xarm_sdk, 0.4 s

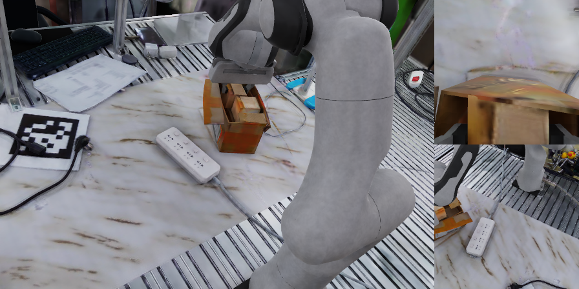R 556 -268 125, 0 1 -100, -32 -95 -1, 57. Camera -90 470 815, 47 -54 -69, -56 -79 24
arm.set_servo_cartesian([556.3, -268.0, 124.5, -179.2, 0.4, -18.8])
arm.set_gripper_position(623)

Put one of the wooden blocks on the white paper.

arm.set_servo_cartesian([549.0, -265.1, 150.7, -179.5, 0.2, -18.6])
arm.set_gripper_position(551)
